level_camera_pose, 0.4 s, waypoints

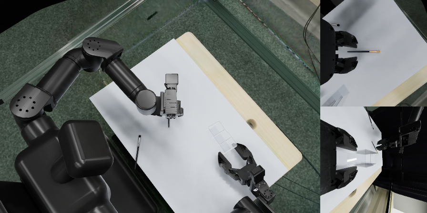R 287 1282 189, -49 36 80, 85 1 52, 60. L 49 1285 343, 1 100 9, 100 -1 -1, 37. Camera 1325, 0 96 28, 100 0 0
R572821297451536580585501552060 L512821336501600509600499499037

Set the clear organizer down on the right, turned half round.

R573820297453535581586500551045 L512822337502599510600498500037
